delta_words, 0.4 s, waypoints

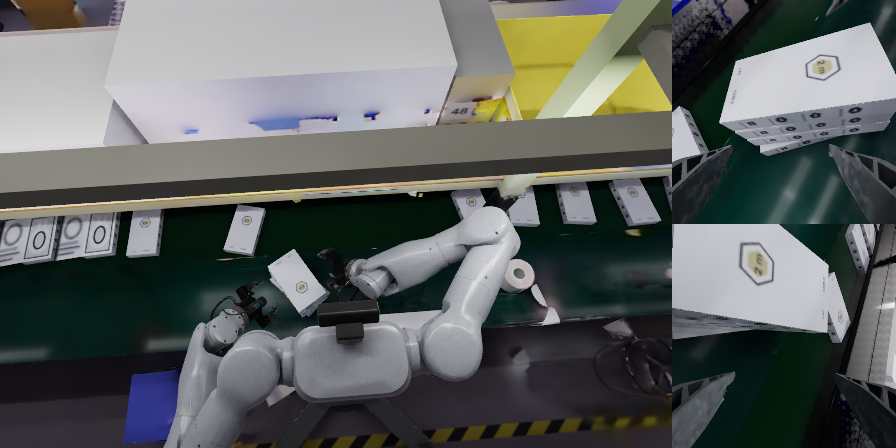R -45 1123 356, -60 70 38, -44 -69 57, 82. L -233 1144 261, 37 70 61, 58 33 -74, 81. Camera 1273, -1 91 41, 100 1 0

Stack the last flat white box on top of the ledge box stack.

R right 2 up 2 away 1 tipaway 0 open 1 L left 2 up 2 away 2 tipaway 0 open 1
